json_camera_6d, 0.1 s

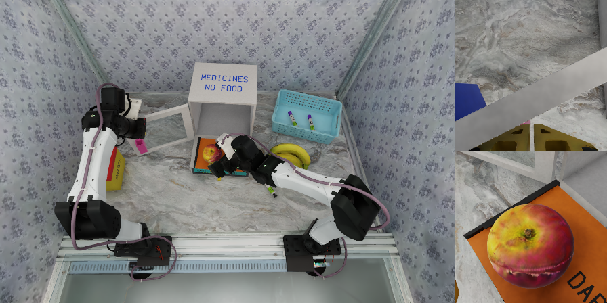R -24 16 917, -61 -15 78, 65 -65 39, 92. L -310 -76 878, 5 0 100, 100 8 -5, 0. Camera 978, 0 -50 -86
{"right": {"position": [-0.024, 0.016, 0.917], "rotation": [-0.448, -0.743, -0.498, 0.653, -0.652, 0.386], "gripper": 0.092}, "left": {"position": [-0.310, -0.076, 0.878], "rotation": [0.078, -0.997, -0.005, 0.996, 0.079, -0.047], "gripper": 0.000}}

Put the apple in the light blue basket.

{"right": {"position": [-0.048, 0.010, 0.940], "rotation": [-0.430, -0.743, -0.513, 0.663, -0.645, 0.379], "gripper": 0.093}, "left": {"position": [-0.310, -0.076, 0.878], "rotation": [0.079, -0.997, -0.006, 0.996, 0.079, -0.045], "gripper": 0.000}}
